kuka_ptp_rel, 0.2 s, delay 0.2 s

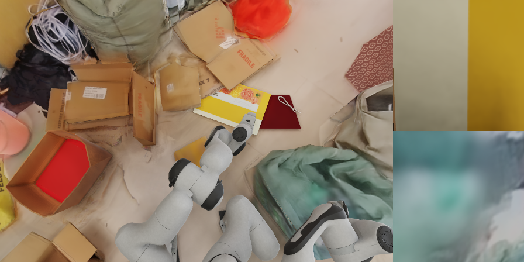R joints -67 -48 -34 -158 -27 113 68, -73 -521 308, 0 1 -100, -97 23 0, 78. L joints -50 58 -2 -89 3 179 -62, 476 -402 32, 31 -43 -85, 72 -48 50, 51. Camera 138 -20 1269, 30 -6 -95, -21 -98 0

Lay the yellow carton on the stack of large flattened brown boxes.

L: PTP_REL {A1 -0.34, A2 0.12, A3 0.35, A4 0.24, A5 -0.33, A6 -0.03, A7 -0.27}
L: GRIP(0.0)
